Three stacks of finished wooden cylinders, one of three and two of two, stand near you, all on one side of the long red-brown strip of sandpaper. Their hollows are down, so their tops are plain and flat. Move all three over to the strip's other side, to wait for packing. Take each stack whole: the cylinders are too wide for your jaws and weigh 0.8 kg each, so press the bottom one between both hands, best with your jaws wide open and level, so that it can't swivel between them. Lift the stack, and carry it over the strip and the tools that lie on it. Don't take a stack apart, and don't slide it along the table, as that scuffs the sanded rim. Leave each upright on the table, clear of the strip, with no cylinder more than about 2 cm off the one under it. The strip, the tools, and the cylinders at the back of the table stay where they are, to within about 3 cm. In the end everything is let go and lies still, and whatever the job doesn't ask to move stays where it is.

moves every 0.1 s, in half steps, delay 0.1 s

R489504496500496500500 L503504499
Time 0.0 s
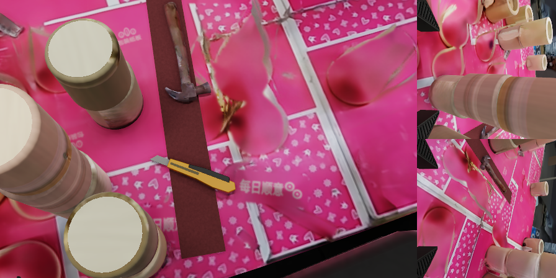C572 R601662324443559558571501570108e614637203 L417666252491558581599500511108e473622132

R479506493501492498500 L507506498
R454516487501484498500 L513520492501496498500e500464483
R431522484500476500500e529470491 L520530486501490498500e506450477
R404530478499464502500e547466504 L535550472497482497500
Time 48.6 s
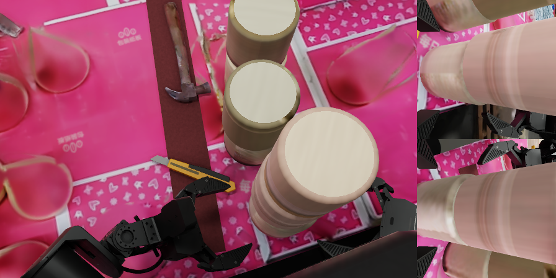C572 R549699280416549525528499596108e642610214 L519699278580552529533501406107e419645193

R517518495498502495500 L496496499
R514518497498502495500
R514518497
R514516497
R514516497
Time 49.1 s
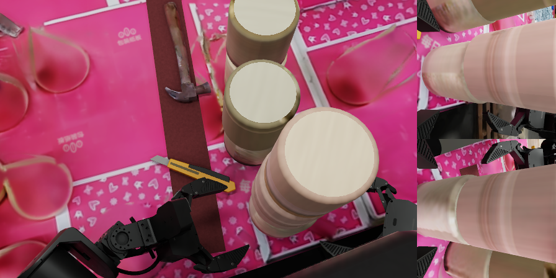C572 R550699280417549525528499596108e642609214 L518698277580552529533501406107e418644192

R510512497
R505508498
R504506499
R503504499
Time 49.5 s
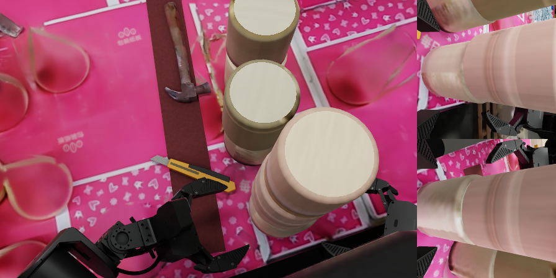C572 R551701279418551525529499596108e642609214 L518698277580552529533501406107e418644192

hold
hold
hold
hold
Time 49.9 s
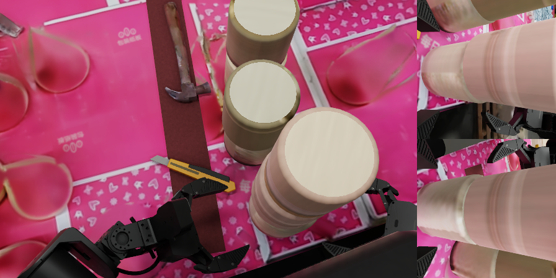C572 R551701279418551525529499596108e642609214 L518698277580552529533501406107e418644192

hold
hold
hold
hold
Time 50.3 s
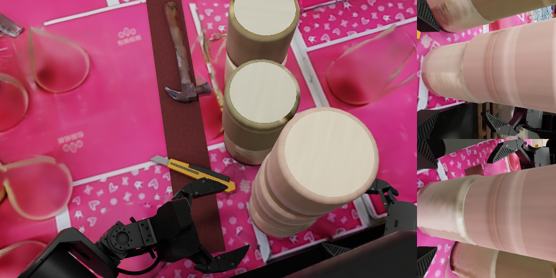C572 R551701279418551525529500596108e642609214 L518698277580552529533501406107e418644192

hold
hold
hold
hold
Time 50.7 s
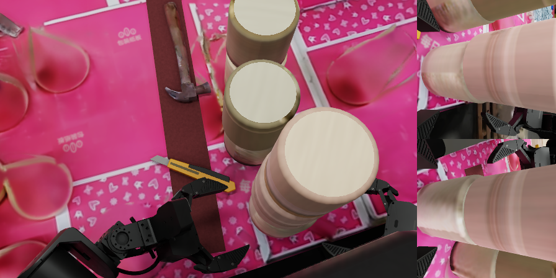C572 R551701279418551525529500596108e642609214 L518698277580552529533501406107e418644192

done
